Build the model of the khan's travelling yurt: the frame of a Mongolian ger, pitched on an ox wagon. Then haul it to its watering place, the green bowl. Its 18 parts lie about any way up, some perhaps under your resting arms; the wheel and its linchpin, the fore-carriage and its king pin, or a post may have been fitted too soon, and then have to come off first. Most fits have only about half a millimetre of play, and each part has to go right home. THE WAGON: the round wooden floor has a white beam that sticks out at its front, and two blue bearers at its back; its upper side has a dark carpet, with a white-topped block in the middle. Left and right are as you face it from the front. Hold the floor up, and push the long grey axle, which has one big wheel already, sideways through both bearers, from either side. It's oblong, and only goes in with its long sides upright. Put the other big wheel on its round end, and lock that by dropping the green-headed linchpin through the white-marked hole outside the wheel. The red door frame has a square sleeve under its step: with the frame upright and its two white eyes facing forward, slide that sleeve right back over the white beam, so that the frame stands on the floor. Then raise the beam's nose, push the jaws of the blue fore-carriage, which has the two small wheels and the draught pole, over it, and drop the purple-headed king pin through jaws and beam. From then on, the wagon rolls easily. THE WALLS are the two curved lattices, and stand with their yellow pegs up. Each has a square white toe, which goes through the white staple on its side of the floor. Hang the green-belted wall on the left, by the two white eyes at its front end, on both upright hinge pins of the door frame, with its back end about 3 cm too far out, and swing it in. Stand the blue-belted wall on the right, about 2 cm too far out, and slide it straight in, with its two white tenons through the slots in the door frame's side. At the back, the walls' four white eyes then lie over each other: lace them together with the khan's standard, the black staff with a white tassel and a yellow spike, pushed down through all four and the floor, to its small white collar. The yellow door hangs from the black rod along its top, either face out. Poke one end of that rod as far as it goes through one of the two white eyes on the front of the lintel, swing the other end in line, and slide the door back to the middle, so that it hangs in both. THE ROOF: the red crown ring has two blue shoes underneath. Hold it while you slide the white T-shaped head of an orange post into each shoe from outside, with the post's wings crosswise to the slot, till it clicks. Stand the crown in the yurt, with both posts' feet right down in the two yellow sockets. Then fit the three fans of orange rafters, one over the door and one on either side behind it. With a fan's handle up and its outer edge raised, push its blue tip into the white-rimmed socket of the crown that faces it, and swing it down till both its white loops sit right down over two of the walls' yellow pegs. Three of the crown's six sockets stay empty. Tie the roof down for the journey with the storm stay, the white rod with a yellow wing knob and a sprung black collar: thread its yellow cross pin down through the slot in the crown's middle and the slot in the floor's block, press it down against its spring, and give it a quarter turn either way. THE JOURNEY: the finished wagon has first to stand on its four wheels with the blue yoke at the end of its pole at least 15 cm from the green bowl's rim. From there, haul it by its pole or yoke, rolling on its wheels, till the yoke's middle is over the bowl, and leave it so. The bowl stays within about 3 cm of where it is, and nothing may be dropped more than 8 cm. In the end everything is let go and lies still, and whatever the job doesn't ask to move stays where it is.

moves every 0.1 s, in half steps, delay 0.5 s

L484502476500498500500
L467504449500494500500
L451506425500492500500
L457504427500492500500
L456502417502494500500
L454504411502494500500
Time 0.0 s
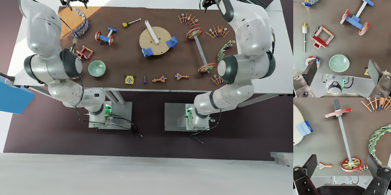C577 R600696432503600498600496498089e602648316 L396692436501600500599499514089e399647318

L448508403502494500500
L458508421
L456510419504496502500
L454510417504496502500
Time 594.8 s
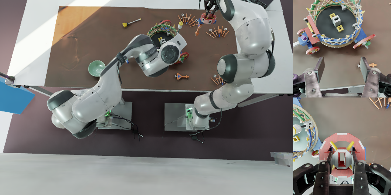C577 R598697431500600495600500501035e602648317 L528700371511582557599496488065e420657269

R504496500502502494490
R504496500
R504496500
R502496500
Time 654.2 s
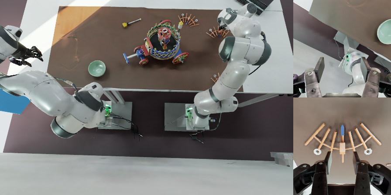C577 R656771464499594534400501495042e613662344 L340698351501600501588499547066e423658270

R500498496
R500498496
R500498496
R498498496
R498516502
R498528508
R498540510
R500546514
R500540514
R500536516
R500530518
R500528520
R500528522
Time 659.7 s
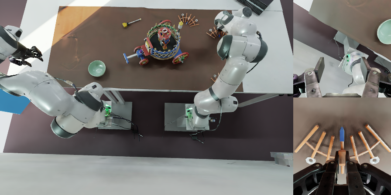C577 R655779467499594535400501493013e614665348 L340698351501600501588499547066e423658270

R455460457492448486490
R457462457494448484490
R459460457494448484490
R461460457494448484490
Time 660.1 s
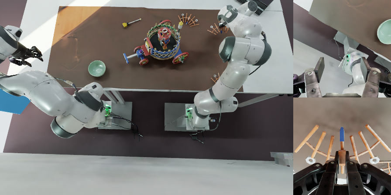C577 R651765465495593535403504475013e613660342 L340698351501600501588499547066e423658270

R461460455494448486490
R461462455494448486490
R463462455494450484490
R465464457494450484490
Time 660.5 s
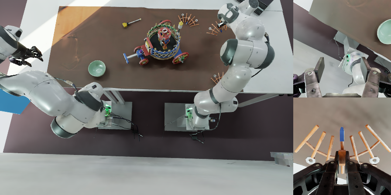C577 R643759461491594533414510450013e611656336 L340698351501600501588499547066e423658270

R463464457494448484490
R463466457496448484490
R465466457496448484490
R465468457496450484490
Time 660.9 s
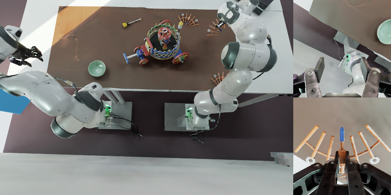C577 R635752455488595530434515427013e610653329 L340698351501600501588499547066e423658270

R465470457496450484490
R465470459496450486490
R467470459496448486490
R469472459496448484490
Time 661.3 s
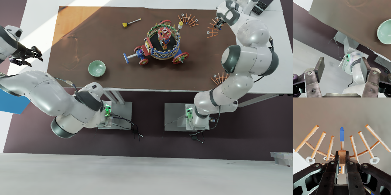C577 R629747451486595527454518413013e608651324 L340698351501600501588499547066e423658270

R469472459498450484490
R469474459498450484490
R467474459498450484490
R469476457498450484490
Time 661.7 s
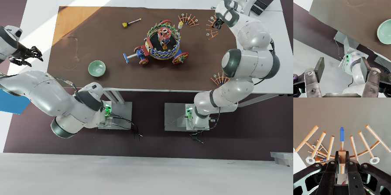C577 R622742446484596524483521404013e607649318 L340698351501600501588499547066e423658270

R469476459498450486490
R471478459498450486490
R471478459498450486490
R471478459498450484490
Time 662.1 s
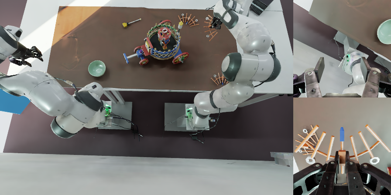C577 R616738442483596521507523403013e606648314 L340698351501600501588499547066e423658270

R471480461498450484490
R471480461498450484490
R473482461498450486490
R473482461498450486490
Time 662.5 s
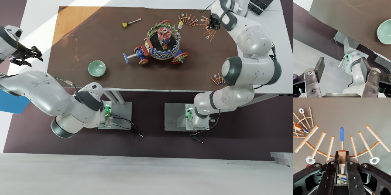C577 R609735437482597518534523409013e604647310 L340698351501600501588499547066e423658270

R475484461498450486490
R475484461500450484490
R473484461500450484490
R473486461500450486490
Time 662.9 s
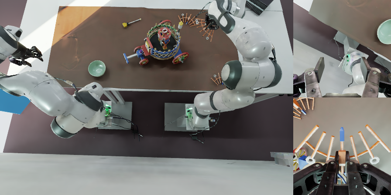C577 R602732433482597514559522422013e604646306 L340698351501600501588499547066e423658270

R473486461500450486490
R475488463500450486490
R477488464500450486490
R475490463498450486490
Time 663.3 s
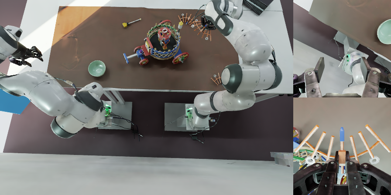C577 R596730428483598511578520441013e603646303 L340698351501600501588499547066e423658270

R477490464498450486490
R477492464500452486490
R477492466500452486490
R477494464500450486490
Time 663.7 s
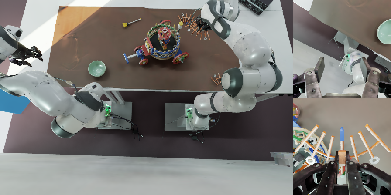C577 R589728424484598508592518465013e602645300 L340698351501600501588499547066e423658270

R475494463500450486490
R475494465500450486490
R477494466500450486490
R477496466500450486490
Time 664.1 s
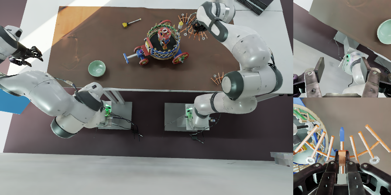C577 R582727419486599505599514492013e602645297 L340698351501600501588499547066e423658270

R479498466500450486490
R479498468500452486490
R477500468500452486490
R477500468500452486490
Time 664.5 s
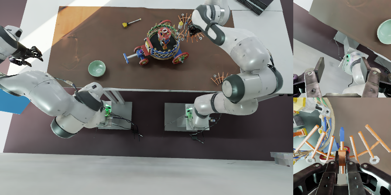C577 R574727414489599502597510523013e602645295 L340698351501600501588499547066e423658270

R477500468500450486490
R479502470500452486490
R483502474500456486490
R490500480500466488490
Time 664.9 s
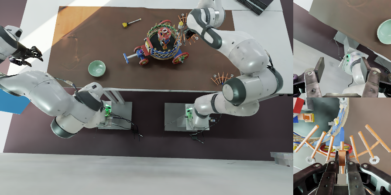C577 R568728410491600501589507545013e602645293 L340698351501600501588499547066e423658270

R494500490500476490490
R498500498500484490490
R502500502500488490490
R500500506500490490490
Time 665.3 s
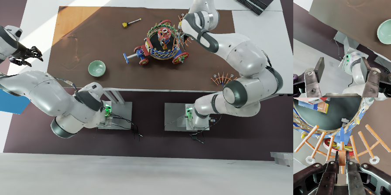C577 R562729405495600499574504567013e602645292 L340698351501600501588499547066e423658270

R500502508500492490490
R498502510500492492490
R500504512500492492490
R504504514500496492490
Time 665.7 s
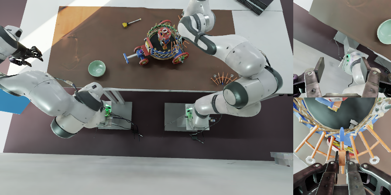C577 R558730403497600499565503576013e602645292 L340698351501600501588499547066e423658270

R508504516500500492490
R512504518500502492490
R512504518500502492490
R512504518500502492490
